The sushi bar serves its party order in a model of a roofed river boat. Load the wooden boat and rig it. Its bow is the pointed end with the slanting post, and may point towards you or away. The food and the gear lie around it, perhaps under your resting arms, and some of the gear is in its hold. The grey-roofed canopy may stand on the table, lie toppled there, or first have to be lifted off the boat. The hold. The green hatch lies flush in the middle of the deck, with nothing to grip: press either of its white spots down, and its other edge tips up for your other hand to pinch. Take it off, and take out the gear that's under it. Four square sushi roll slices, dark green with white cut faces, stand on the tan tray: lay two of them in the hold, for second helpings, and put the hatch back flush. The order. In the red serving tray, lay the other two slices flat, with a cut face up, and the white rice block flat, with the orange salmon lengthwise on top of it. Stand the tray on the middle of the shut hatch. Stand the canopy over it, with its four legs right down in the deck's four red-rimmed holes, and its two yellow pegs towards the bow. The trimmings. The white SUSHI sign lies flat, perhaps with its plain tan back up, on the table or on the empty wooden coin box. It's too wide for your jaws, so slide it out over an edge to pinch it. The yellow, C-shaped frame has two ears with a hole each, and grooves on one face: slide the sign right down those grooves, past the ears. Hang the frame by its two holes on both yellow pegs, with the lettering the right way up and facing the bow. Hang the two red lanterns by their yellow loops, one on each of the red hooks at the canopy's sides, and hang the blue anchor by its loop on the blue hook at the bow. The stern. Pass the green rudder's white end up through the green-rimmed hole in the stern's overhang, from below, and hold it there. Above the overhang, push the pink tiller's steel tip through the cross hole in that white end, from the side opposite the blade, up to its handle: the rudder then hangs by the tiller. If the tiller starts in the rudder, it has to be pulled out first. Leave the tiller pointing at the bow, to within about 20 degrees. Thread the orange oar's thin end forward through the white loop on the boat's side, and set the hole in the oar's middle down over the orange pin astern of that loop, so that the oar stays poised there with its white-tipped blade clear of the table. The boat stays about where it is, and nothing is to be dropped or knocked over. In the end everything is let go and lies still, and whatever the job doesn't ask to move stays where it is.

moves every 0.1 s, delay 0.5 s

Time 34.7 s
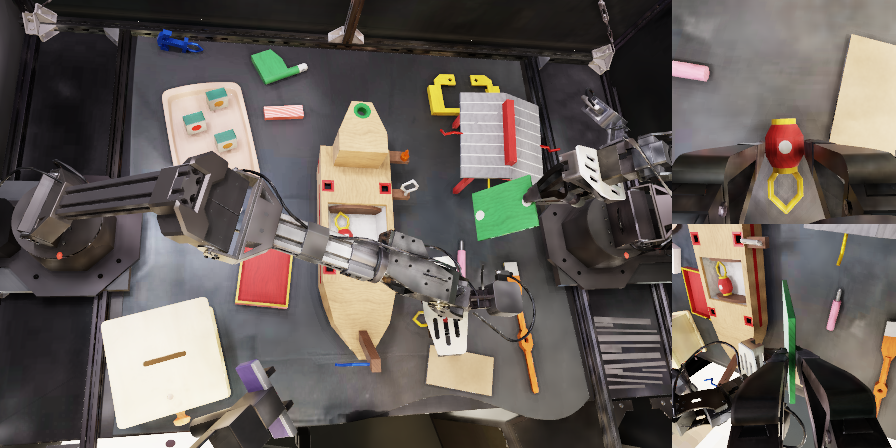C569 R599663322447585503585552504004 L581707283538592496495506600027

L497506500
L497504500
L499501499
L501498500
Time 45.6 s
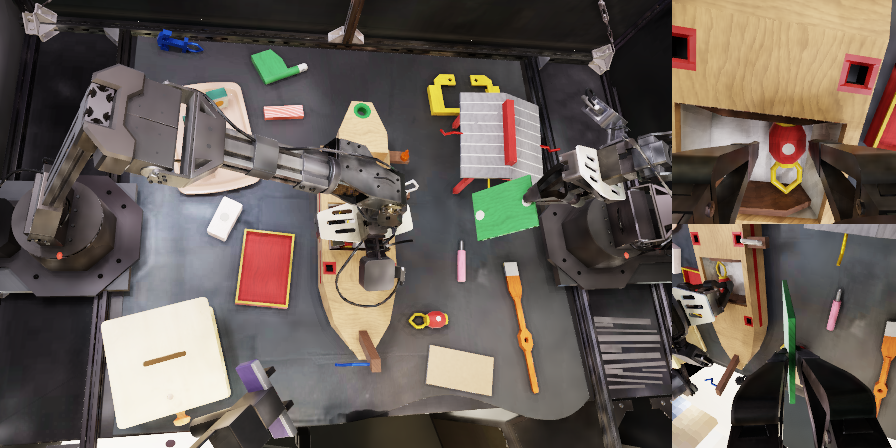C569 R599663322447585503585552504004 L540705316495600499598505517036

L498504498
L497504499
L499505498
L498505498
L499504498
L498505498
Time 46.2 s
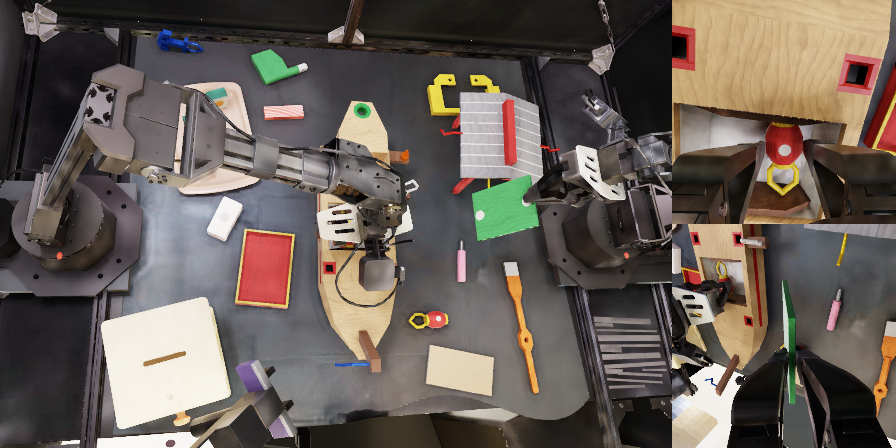C569 R599663322447585503585552504004 L540705316495600499598505517027

L498505498
L498505498
L498504498
L499504498
L499504499
L499504497
L499504498
L499504498
L499486498
L499468499
L490458495500506499490
L482455491500511497490
L470469489500517498490
L462484488500520499490
L473494493500514500490
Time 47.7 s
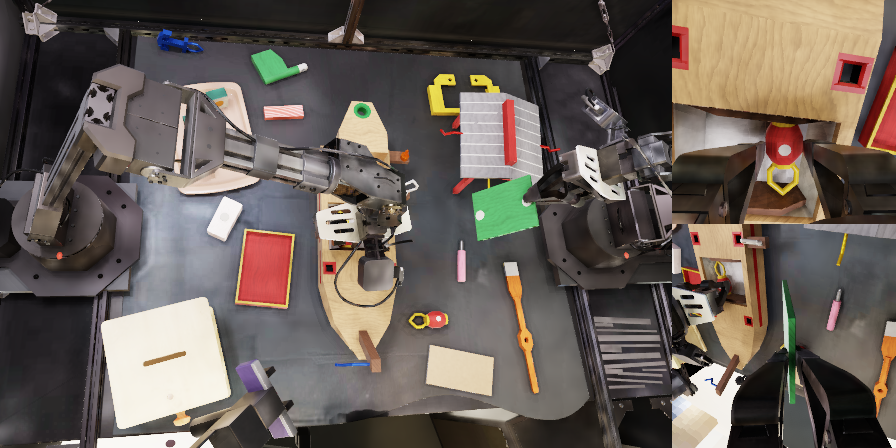C569 R599663322447585503585552504004 L539703316492600499598508517027

L472496494500514499490
L466499495500516500490
L472498495500513500490
L470501495500514500490
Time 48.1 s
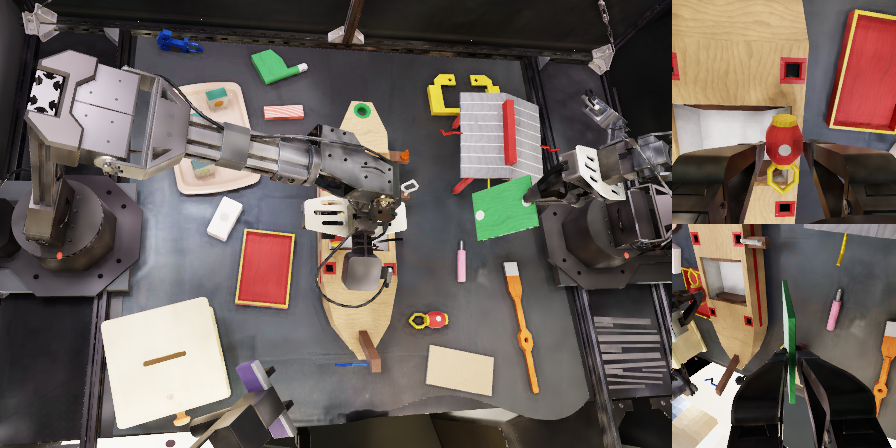C569 R599663322447585503585552504004 L533692314493600500600507507027

L465503496501516500490
L471503496501514500490
L469505496500514501490
L464507498500516501490
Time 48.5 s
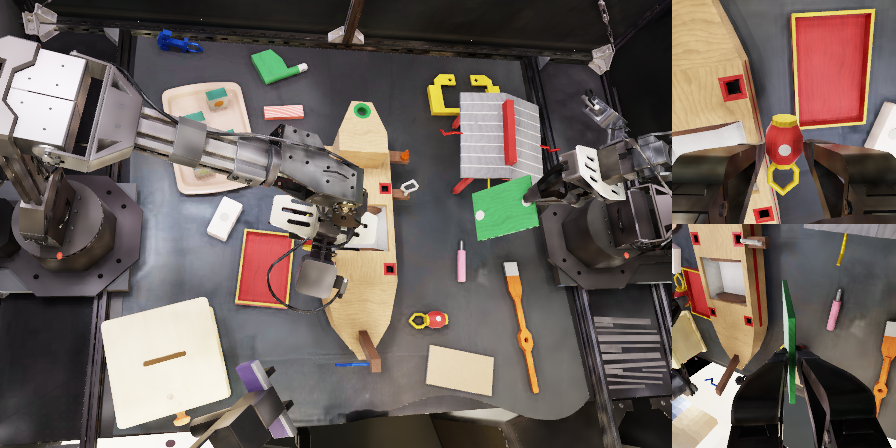C569 R599663322447585503585552504004 L521690311494600501599506485027

L469506499500513501490
L468508499501515501490
L464511500501516501490
L469511500501514501490
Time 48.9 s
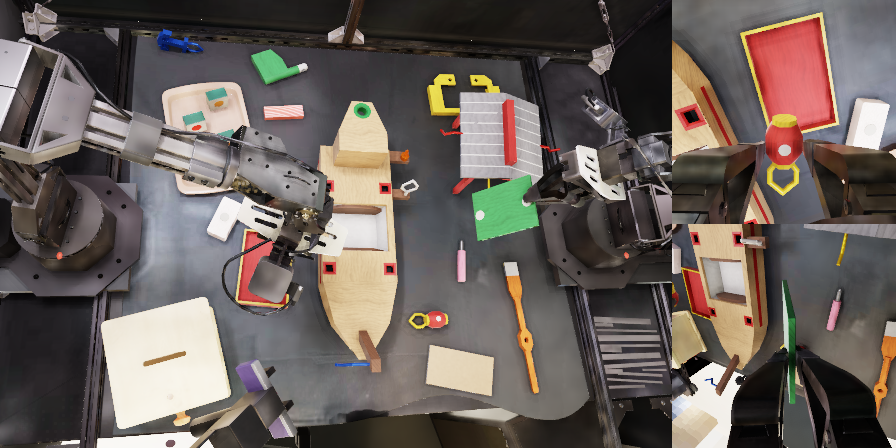C569 R599663322447585503585552504004 L512689309495600503595505471027

L467512501500514502490
L464514502500516502490
L467514502501514502490
L467516502501514502490
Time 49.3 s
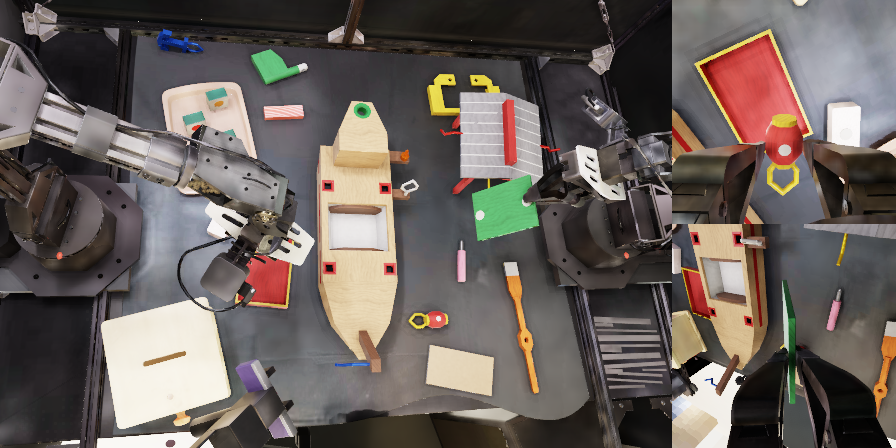C569 R599663322447585503585552504004 L500691308496600503588505452027

L466517503501514503490
L467516503501514503490
L478512502501509503490
L482512502501507503490
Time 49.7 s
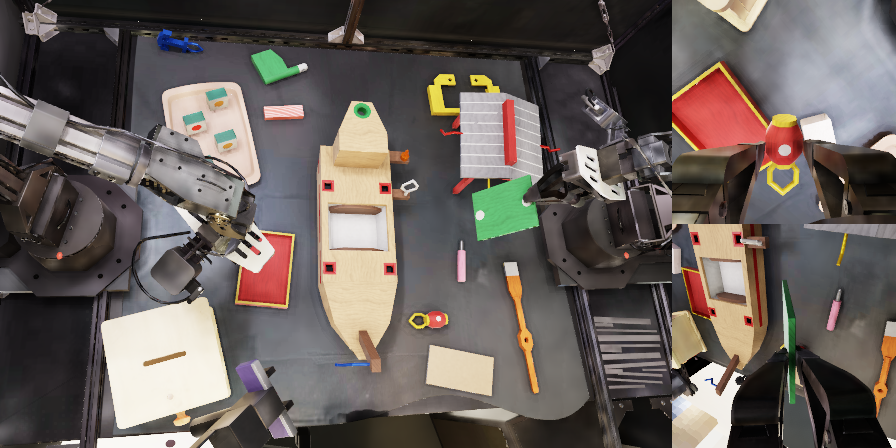C569 R599663322447585503585552504004 L489694307497600504578504438027

L483512503501507503490
L482512503501507503490
L485511503501506502490
L486510503501506503490
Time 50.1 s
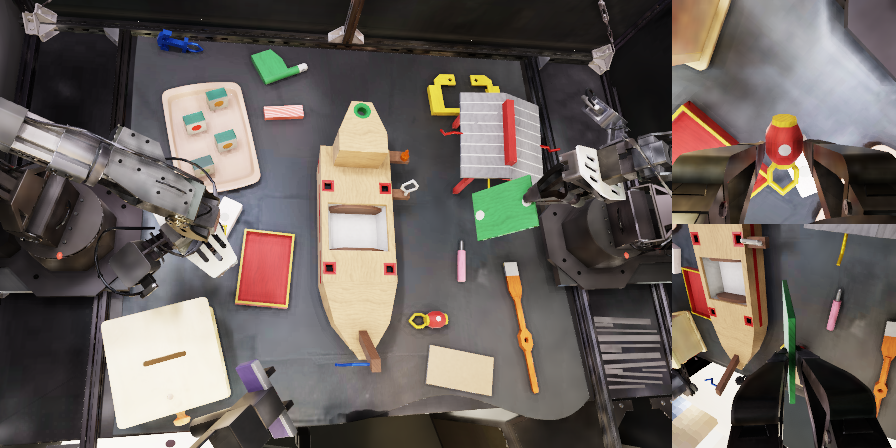C569 R599663322447585503585552504004 L479697307498600505567504426027

L487509502501505503490
L488509502501504503490
L488509502501504503490
L488509503501505504490
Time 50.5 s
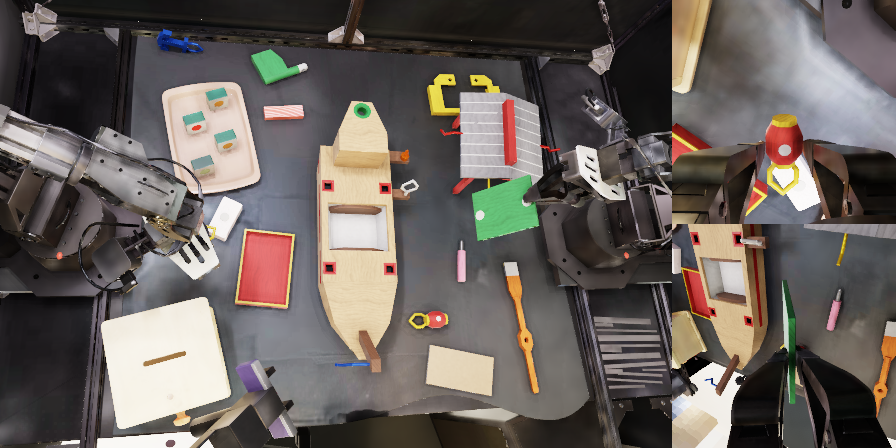C569 R599663322447585503585552504004 L474699307499600505562504421027

L490508502501503504490
L493507502501502503490
L494506502502501503490
L495506502502501503490
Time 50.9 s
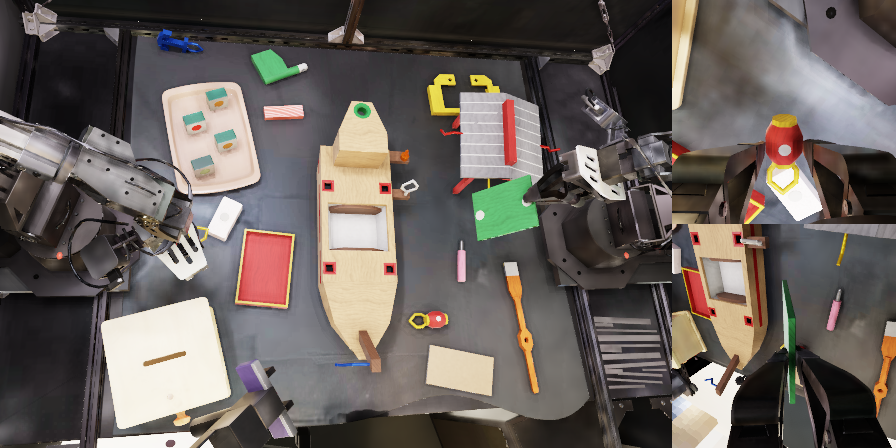C569 R599663322447585503585552504004 L471701307500600505558504419027

L495506501501501504490
L495506501501500504490
L495505502501500504490
L495505502501500504490
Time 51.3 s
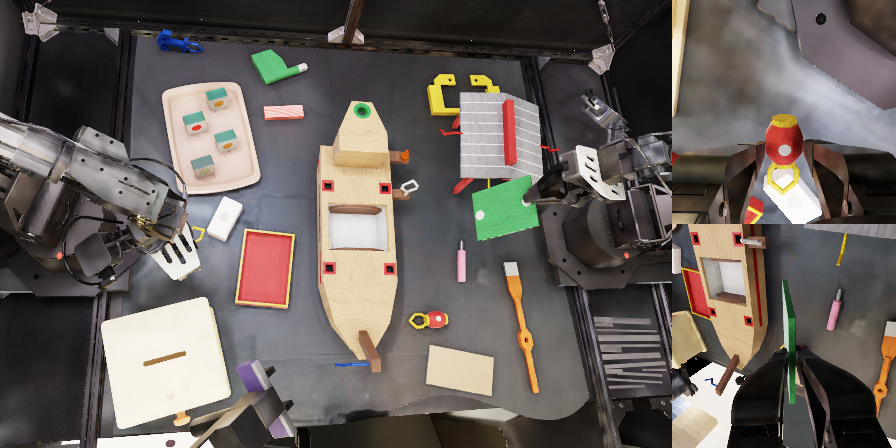C569 R599663322447585503585552504004 L470701308500600505556504417027

L496506502501500504490
L496505501501500503490
L496505501501500503490
L496506502501500504490
L496506502501500504490
L495505501501500504490
L496505501501500503490
L494514502501499506490
L492520503500498508490
L490523504500498509490
L491519504500498508490
L493517503501498506490
L493516503501499505490
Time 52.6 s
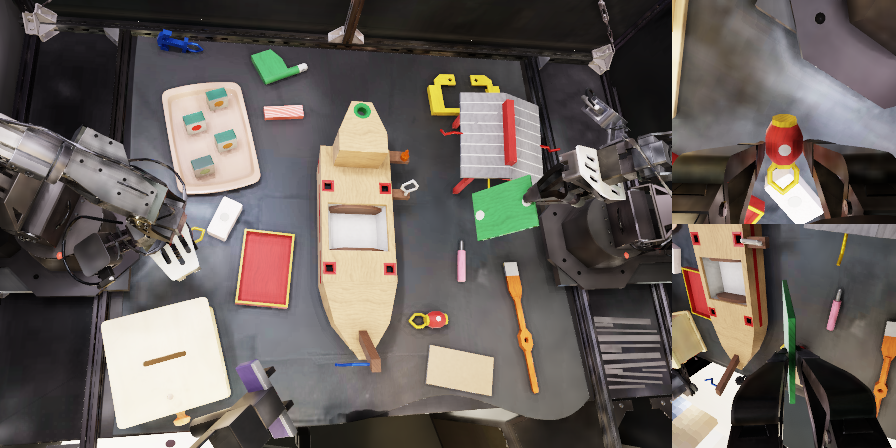C569 R599663322447585503585552504004 L470702308500600505555504416027

L493515503501499504490
L494514503501499504490
L494514503501499504490
L494511503501499504490
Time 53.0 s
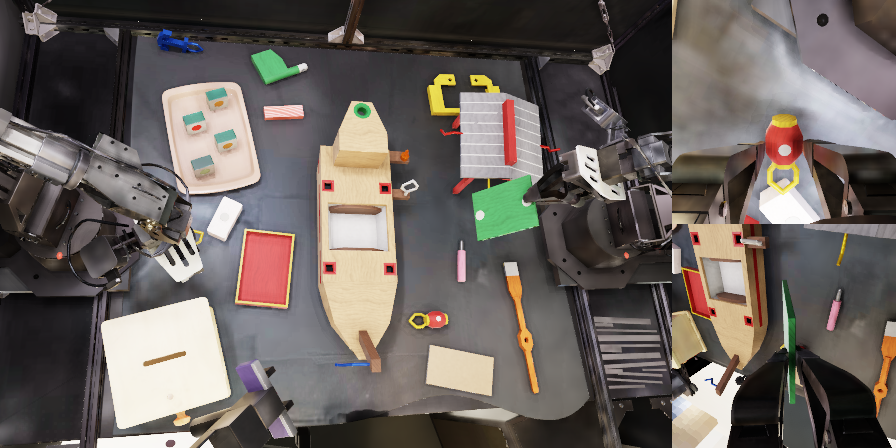C569 R599663322447585503585552504004 L469707308495600504556506417027

L493508503501499504490
L494506503501499503490
L495504502500500503490
L495504502501500503514
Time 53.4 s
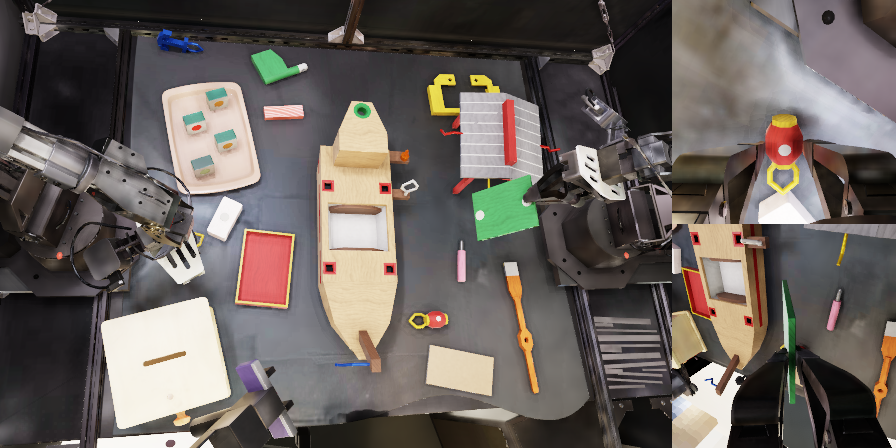C569 R599663322447585503585552504004 L469710308494600504556506417027

L495504502501500503510
L495504502501499503508
L495505503501499503500
L495505502501500503500
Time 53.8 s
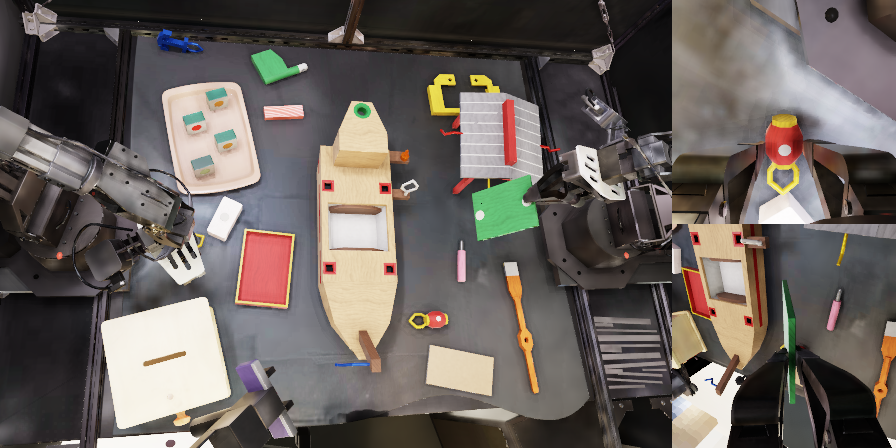C569 R599663322447585503585552504004 L469711308494600504556506417027

L494505502501500503500
L494505502501500503500
L494505503501499503500
L494505503501499504500
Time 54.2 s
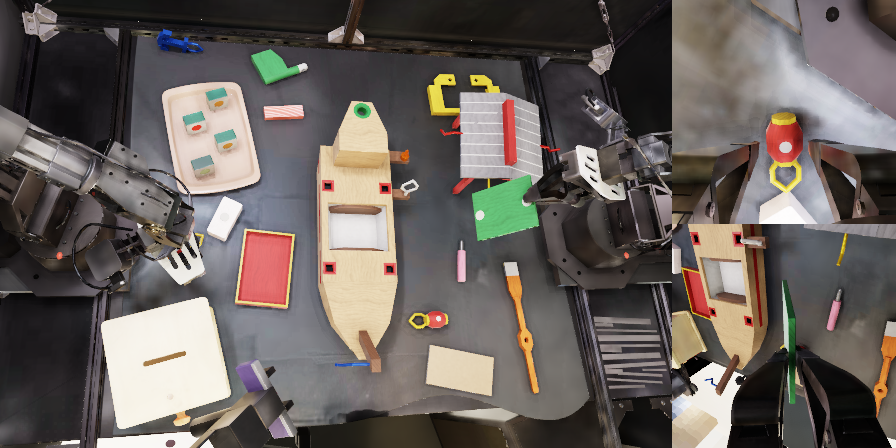C569 R599663322447585503585552504004 L469711308495600504556506417036

L494505503501500504500
L495505502501499503500
L494505503501499504500
L494505503501500504500
L494505503501500504500
L495505502501499503500
L494505503501500503500
L494505502501500504500
L494505502501499504500
L494505503501500504500
L495505503501499503500
L494505503501499503500
L495505502501500503500
L494505502501499504500
L495504502501500504500
L495505503501500503500
L494505502501499504500
L494505502501499504500
L495496502501500504500
L497488502501500503500
L499481501
L501479500
L501485505504492503500
L500491511508485504500
L500495515511481505506
L499496516511481505506
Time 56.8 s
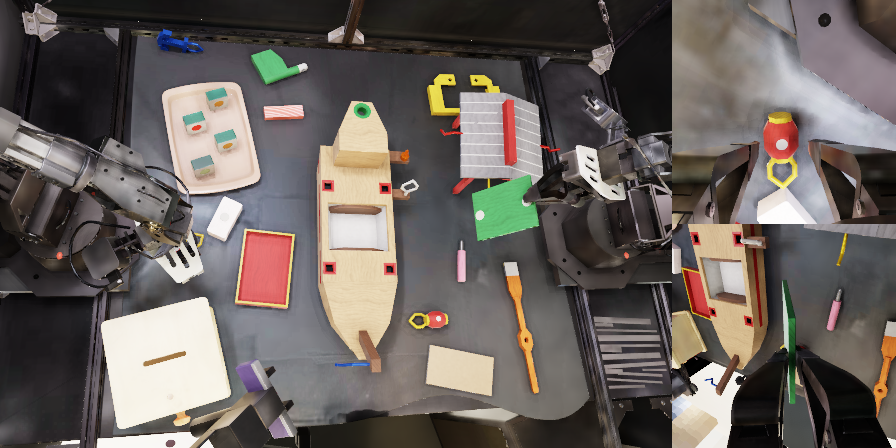C569 R599663322447585503585552504004 L468708308494600504556507417036

L500496516512481504507
L501496516512481503500
L501497516513481502500
L502497516513482502500
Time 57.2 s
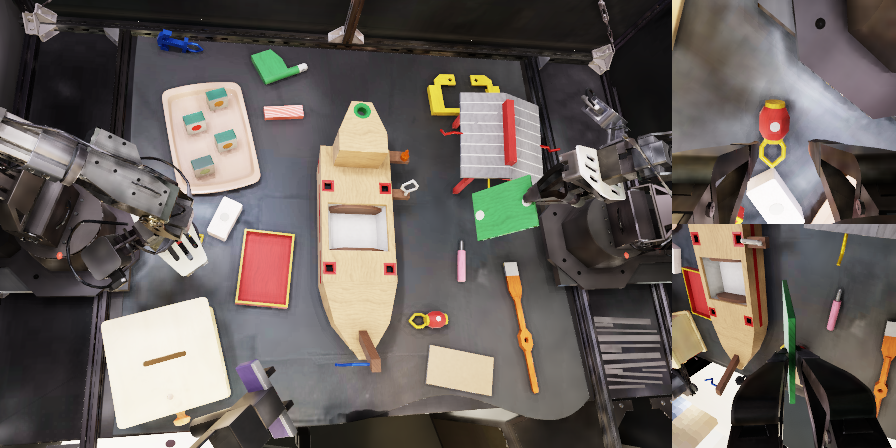C569 R599663322447585503585552504004 L469702310492599508566511425037

L503497515513482501500
L503497515513482501500
L503498515514482500506
L503498515514483499506
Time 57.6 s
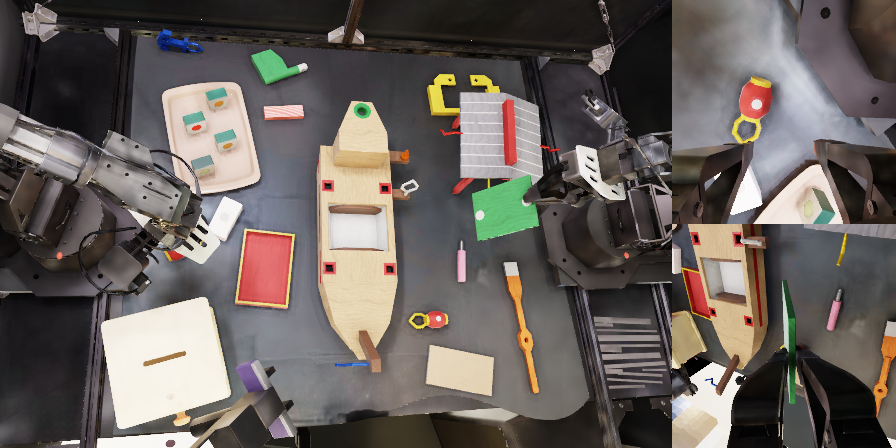C569 R599663322447585503585552504004 L468700316486597518582521446045

L504498515514483498505
L504499515515483497500
L505499515515484497500
L506500514515484497500
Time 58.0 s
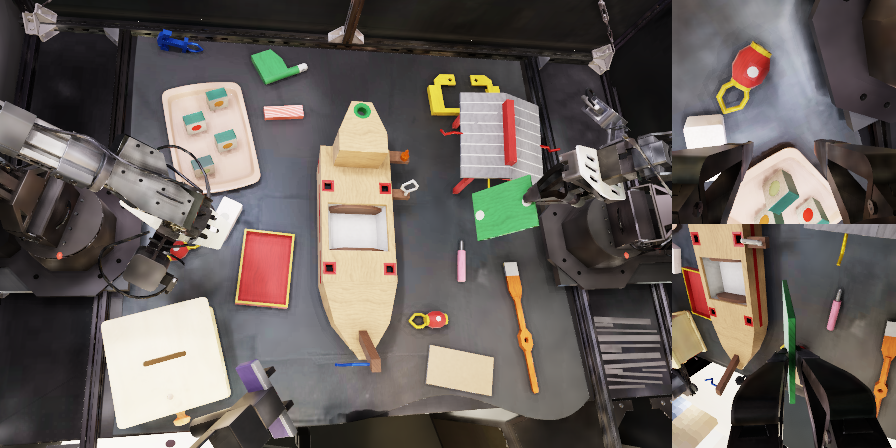C569 R599663322447585503585552504004 L469699321481594528592527471046

L507500514515484495500
L506501514515485495500
L504502510510491497500
L505502508509493497500
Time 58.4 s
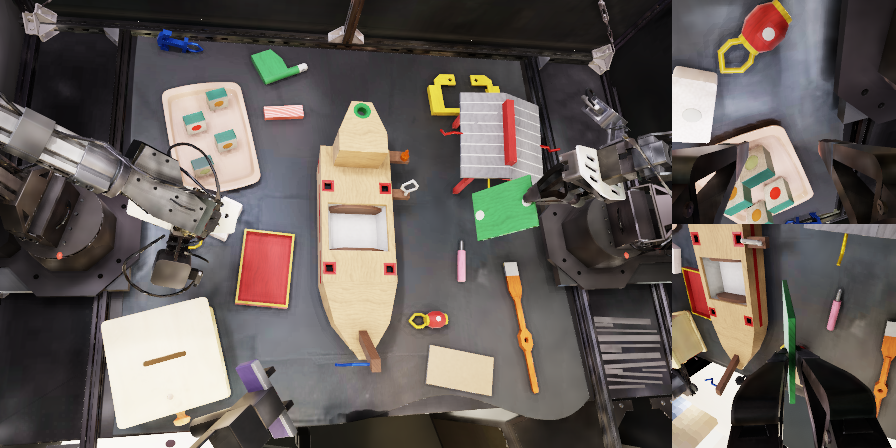C569 R599663322447585503585552504004 L470698326478590538597525498052

L505503508509492497500
L505503508510491497500
L505503508510491496500
L506502509511492495500
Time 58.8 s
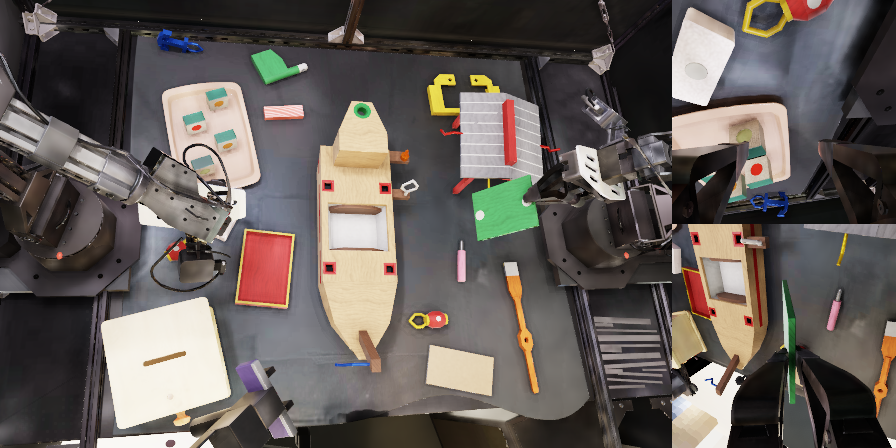C569 R599663322447585503585552504004 L471697331475584548596517521052

L506502509511492495500
L504502506508495498500
L502502503504498500500
L502501502
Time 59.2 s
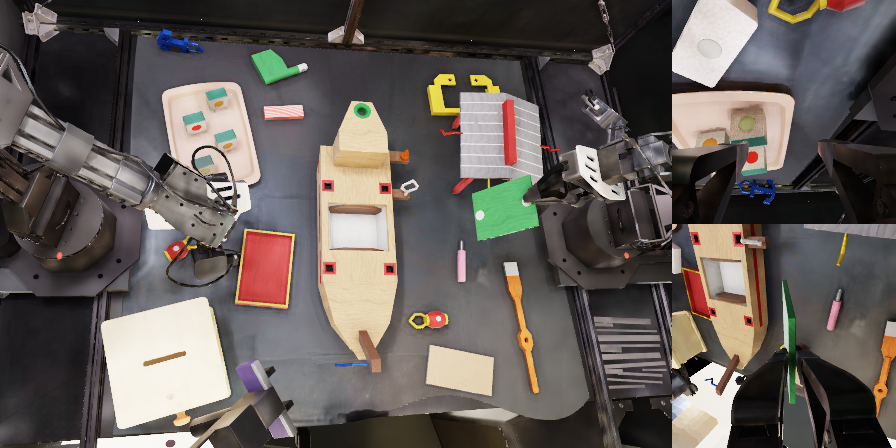C569 R599663322447585503585552504004 L472698334474581553594509533052

L501501502
L501502501
L501502501
L501502501
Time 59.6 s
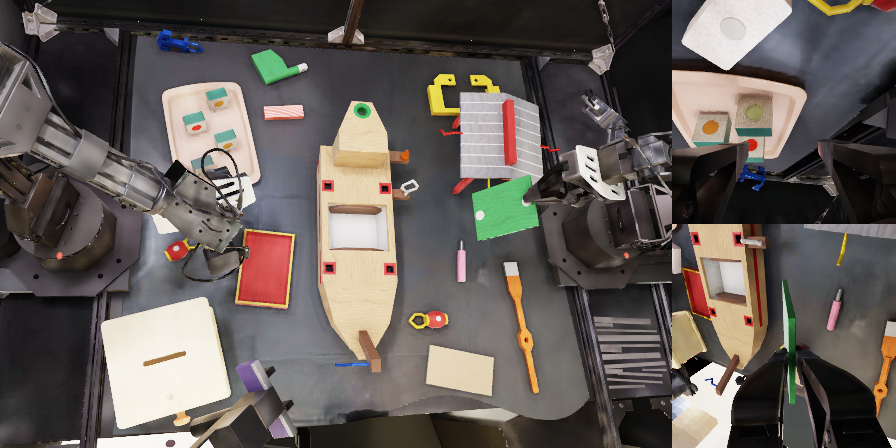C569 R599663322447585503585552504004 L473698336473577558591500542052

L501502501
L501502501
L501501501
L501502501
L501502501
L501501501
hold
L507511511501501502500
L512517519502501503500
L511517519502501503500
L505516518501501503500
L502516516501501503500
L499516517501500504500
L496514514501500504500
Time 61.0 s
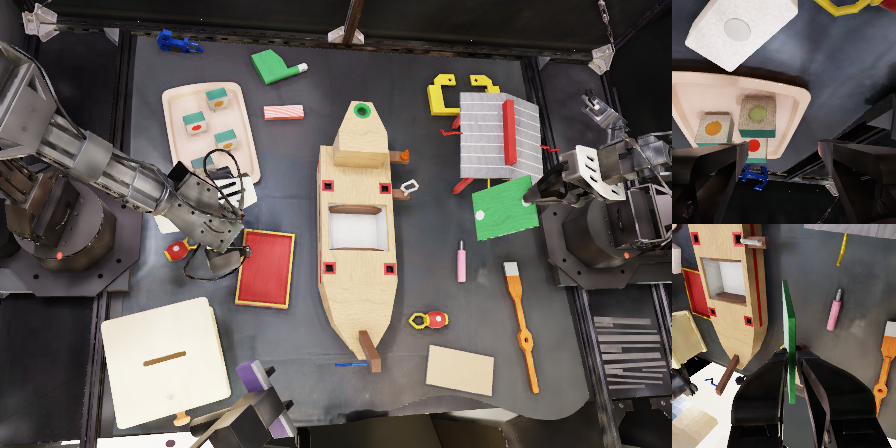C569 R599663322447585503585552504004 L474698336474576559591499542052

L495512512501500503500
L493511509501500503500
L492510509501500503500
L491510508501500504500
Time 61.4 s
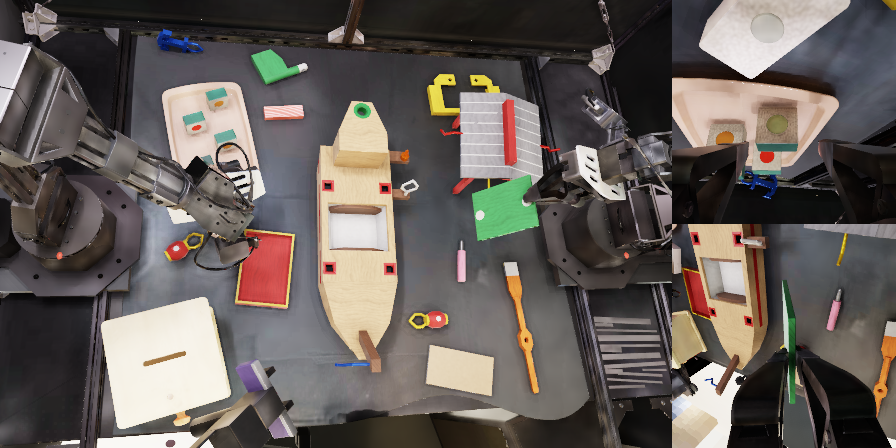C569 R599663322447585503585552504004 L477704343473576559591500541052

L492509508501500503500
L493507506501499503500
L493505504501499503500
L495503503
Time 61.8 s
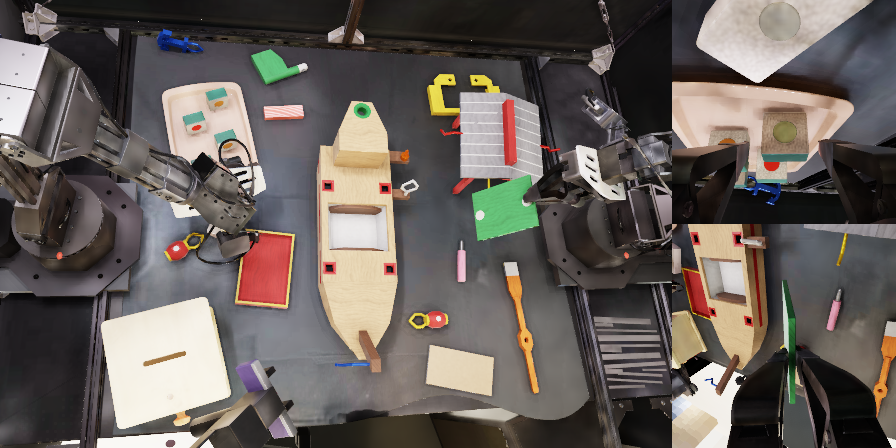C569 R599663322447585503585552504004 L477707346473576560591500541052

L498502502501500501500
L498502501
L498502502
L497502502501499502460
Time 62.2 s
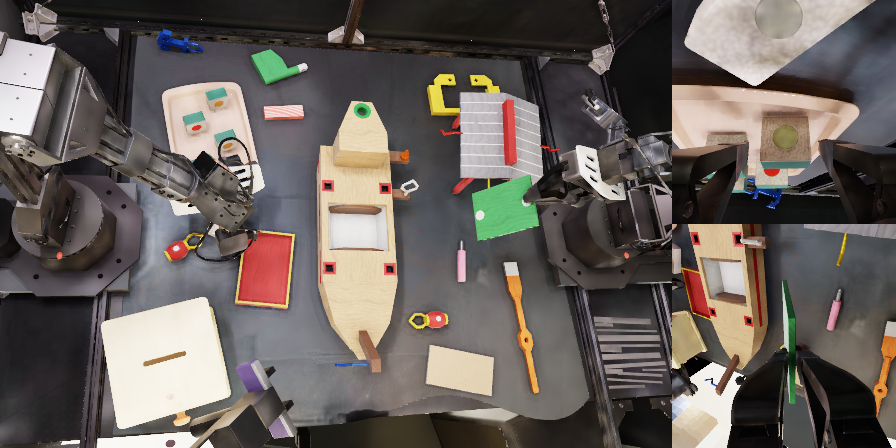C569 R599663322447585503585552504004 L476709347473576560591501540052

L497502502501499502460
L498502502501500501461
L498502502501500502466
L498502502501500501466
L497502502501500502466
L497502502
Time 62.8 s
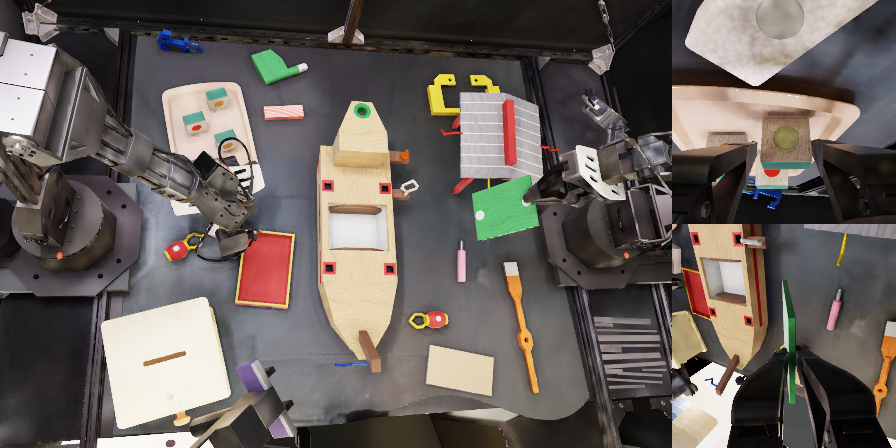C569 R599663322447585503585552504004 L476709347473576560591500540037

L496502502
L497502502
L498502501
L497502502
L497502502
L497502502
L498502501
L497502502
L497502502
L497502502
L497502501
L497502502
L501485500500498500490
L504467498499496498490
L516469492497492492490
L526480488495488487490
L532492485493486485490
L535495484493485484490
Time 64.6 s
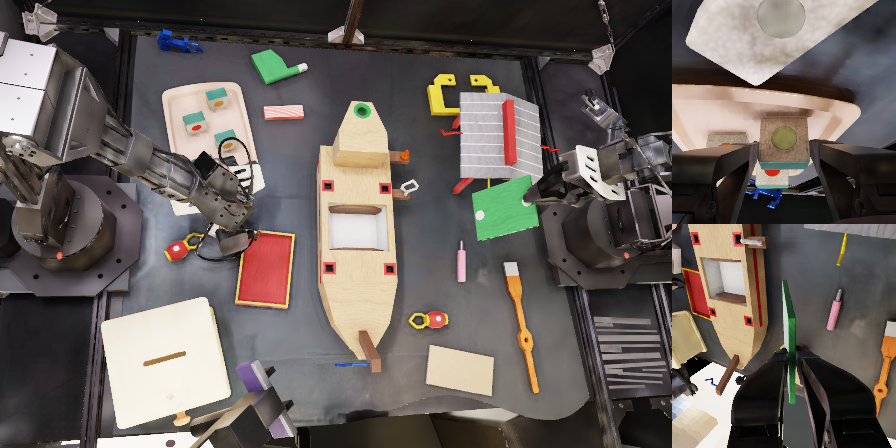C569 R599663322447585503585552504004 L476708347473575560591500541035

L536496485493485484490
L537496485492485484490
L538495484492485484490
L539494484491484484490
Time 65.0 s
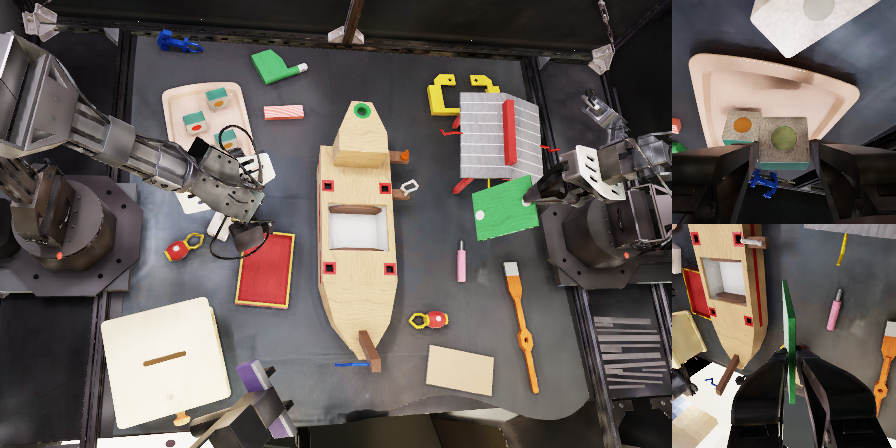C569 R599663322447585503585552504004 L482700344475580554587493549035

L539493485491484485490
L540491485491485485490
L541489485491485485490
L542488485490485485490
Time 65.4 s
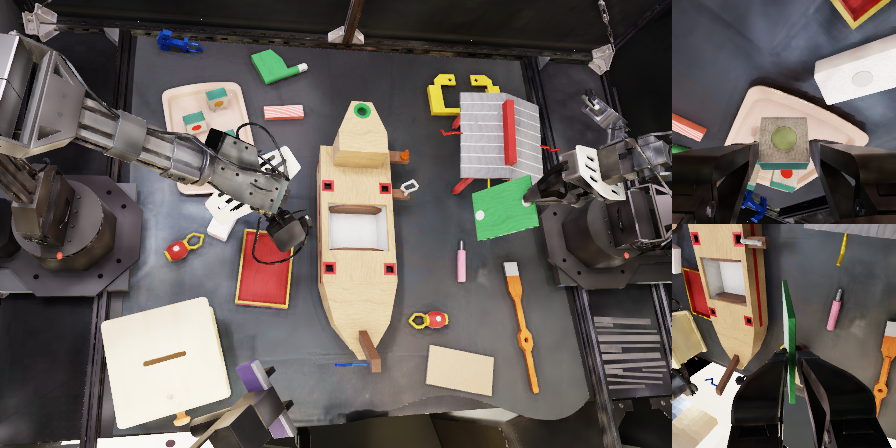C569 R599663322447585503585552504004 L494697339484589544574482564035

L529492491493490490490
L529492491493490490490
L534490489492488488490
L528492492494491491490
